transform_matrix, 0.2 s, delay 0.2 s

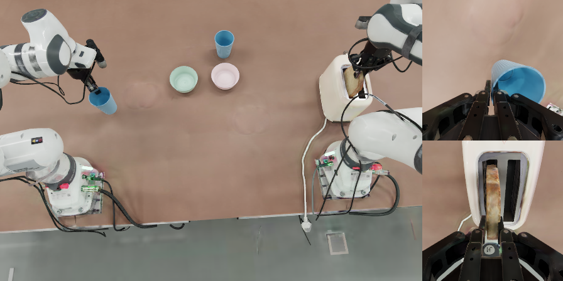R 247 -548 233, -20 1 -98, -4 -100 0, 15. L 297 411 141, -13 -8 -99, -85 -50 15, 3. Camera -220 -9 1079, 29 -1 -96, -6 -100 -1
right matrix: 0.979 -0.042 -0.197 0.247 -0.041 -0.999 0.010 -0.548 -0.197 -0.002 -0.980 0.233; gripper: 0.015
left matrix: 0.511 -0.849 -0.133 0.297 -0.860 -0.504 -0.080 0.411 0.001 0.155 -0.988 0.141; gripper: 0.003

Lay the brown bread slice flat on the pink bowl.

right matrix: 0.977 -0.046 -0.209 0.246 -0.045 -0.999 0.011 -0.549 -0.209 -0.001 -0.978 0.294
left matrix: 0.511 -0.849 -0.133 0.297 -0.860 -0.505 -0.079 0.411 0.000 0.155 -0.988 0.141; gripper: 0.000
